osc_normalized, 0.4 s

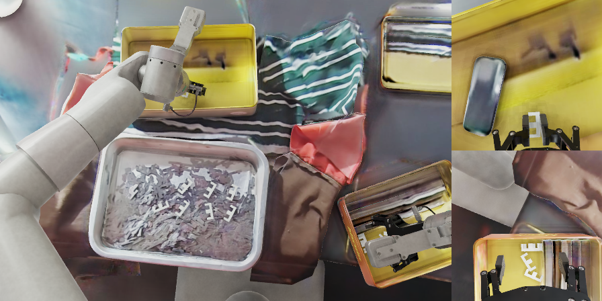R 214 -215 101, -17 37 -91, 91 41 0, 69. L 525 202 39, 27 -5 -96, -18 -98 0, 13. Camera 186 86 1000, 21 2 -98, 8 -100 0

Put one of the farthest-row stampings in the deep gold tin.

[0.000, 0.000, 0.000, 0.000, 0.000, 0.000, -0.98, 0.007, -0.006, -0.044, -0.005, -0.014, -0.015, 0.63]
